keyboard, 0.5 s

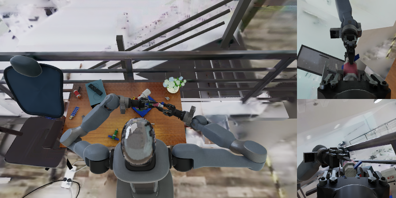R 63 1064 531, -90 2 43, 40 43 81, 49. L 49 1061 535, 98 20 3, -17 90 -39, 34. Camera 1370, 0 88 48, 100 0 0

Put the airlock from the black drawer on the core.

R> a7 w3 x43 L> x34
